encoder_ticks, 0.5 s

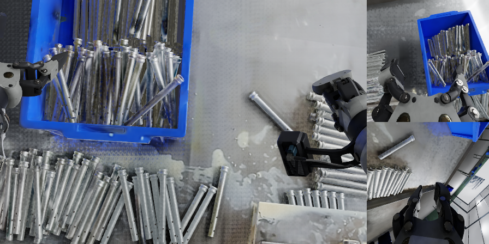R joints -41 -21 50 -127 -79 -57 38, 448 -215 164, 61 28 -74, 63 41 66, 31. L joints 70 -54 -86 -134 58 22 -80, 461 251 220, 81 -10 -58, -13 -99 -1, 121. Camera 248 -5 968, 16 1 -99, 9 -100 0
1581,1805,2615,605,1150,1405,2484,31,2841,1438,1070,519,2704,2294,1136,121

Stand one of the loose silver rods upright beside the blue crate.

2156,1803,1990,684,966,1396,2177,30,2841,1438,1070,519,2704,2294,1136,121
